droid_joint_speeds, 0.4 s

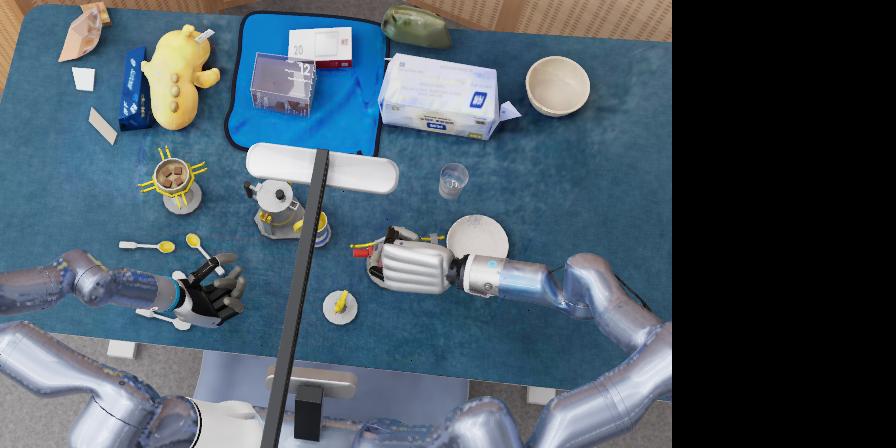R joints 34 -55 33 -101 19 -46 176, 323 -115 210, 36 7 -93, -21 98 0, 70, tips -20 84 132, -30 146 139, -27 82 75, -44 82 67, -61 88 57. L joints -30 -58 -27 -115 79 -18 203, 304 169 108, 95 -23 -21, -24 -13 -96, 29, tips 32 94 114, 58 124 134, 54 83 87, 90 89 99, 80 91 59. Camera -82 -48 1505, 32 3 -95, 11 -99 0

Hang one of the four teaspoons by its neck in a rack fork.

[0.00, 0.47, 0.18, -0.23, 0.17, -0.11, 0.20, 0.02, -0.004, -0.033, 0.015, 0.007, 0.034, -0.005, 0.000, 0.000, 0.000, 0.000, 0.000, 0.000, 0.000, 0.000, 0.000, 0.18, -0.08, 0.33, -0.07, 0.36, 0.62, -0.52, 0.67, 0.000, 0.000, 0.000, 0.000, 0.000, 0.000, 0.000, 0.000, 0.000, 0.000, 0.000, 0.000, 0.000, 0.000, 0.000]
